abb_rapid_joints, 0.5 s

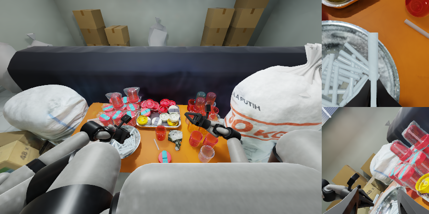R joints 18 12 12 -108 40 46 -69, 492 -88 240, 42 88 24, 62 -9 -78, 42. L joints 28 75 15 -136 50 48 -15, 404 259 150, 38 -34 -86, -56 -83 8, 6. Torso joints 292. Base. Camera 63 60 721, 72 1 -70, 0 -100 -1
T_ROB_R: MoveAbsJ [17.9,12.4,11.7,-107.8,40.2,46.3,-69.3], vmax, fine, tool0;
T_ROB_R: g_MoveTo 42.1;
T_ROB_L: MoveAbsJ [28.1,74.9,14.8,-136.2,50.4,48.0,-14.9], vmax, fine, tool0;
T_ROB_L: g_MoveTo 5.5;
Set_torso [292.0];
Set_base [0.0,0.0,0.0];

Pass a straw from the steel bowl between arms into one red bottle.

T_ROB_R: MoveAbsJ [8.1,11.1,-2.8,-99.2,29.1,44.2,-67.6], vmax, fine, tool0;
T_ROB_R: g_MoveTo 29.3;
T_ROB_L: MoveAbsJ [7.2,58.7,-10.7,-131.6,35.8,45.4,-22.0], vmax, fine, tool0;
T_ROB_L: g_MoveTo 0.0;
